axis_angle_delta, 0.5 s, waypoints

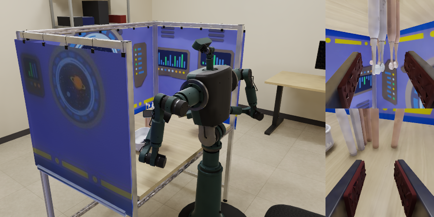R 329 -205 122, 87 30 -39, 33 -95 1, 26. L 403 16 179, 60 -68 -42, 75 66 -1, 39. Camera -716 1440 885, 56 -76 -34, -81 -59 0

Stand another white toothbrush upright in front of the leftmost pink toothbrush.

done
